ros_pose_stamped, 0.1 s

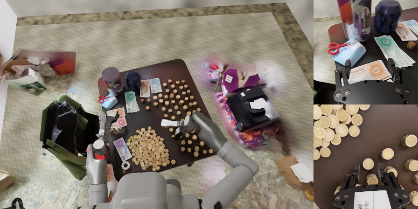R 424 -165 53, 8 33 -94, 97 -24 0, 35. L 573 229 110, 96 -13 -24, -14 -99 0, 70. Camera 18 -40 1238, 47 -2 -88, -5 -100 -1
right_pose: {position: {x: 0.4237, y: -0.1647, z: 0.0532}, orientation: {x: -0.776, y: -0.607, z: -0.136, w: 0.105}}
right_gripper: {position: 0.0354}
left_pose: {position: {x: 0.5727, y: 0.2290, z: 0.1105}, orientation: {x: 0.787, y: -0.053, z: 0.614, w: 0.043}}
left_gripper: {position: 0.0698}

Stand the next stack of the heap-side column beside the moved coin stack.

right_pose: {position: {x: 0.4236, y: -0.1640, z: 0.0529}, orientation: {x: -0.775, y: -0.608, z: -0.136, w: 0.106}}
right_gripper: {position: 0.0358}
